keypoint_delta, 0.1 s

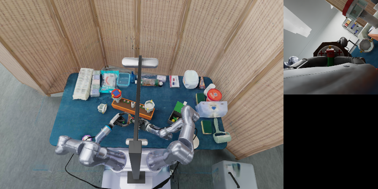R -45 1194 500, -90 -31 31, -6 79 61, 13, tips -10 102 112, -23 123 133, -28 82 85, -45 82 78, -63 85 72. L -71 1194 498, 99 -13 -7, 8 10 99, 73, tips -1 79 135, 12 145 149, 16 84 79, 34 89 74, 51 88 66. Camera 1331, 2 85 52, 100 -3 0

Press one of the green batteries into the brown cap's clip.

R498499500499509507500488491t500500500i500500500m500500500l500500500 L500500500496496454504505546t500499501i500500500
